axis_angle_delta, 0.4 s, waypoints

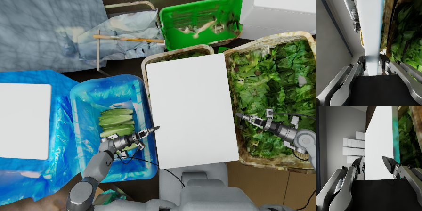R 423 -136 682, 35 89 -30, 6 -34 -94, 57. L 352 259 591, 42 -91 0, 0 0 -100, 31. Camera 440 194 1684, 2 6 -100, 0 -100 -6

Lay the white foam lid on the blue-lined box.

right position: -0.1 0.1 0.1; gripper: 5.8
left position: 0.0 1.8 0.0; rotation: -0.44 -0.42 0.79 0.4; gripper: 0.0
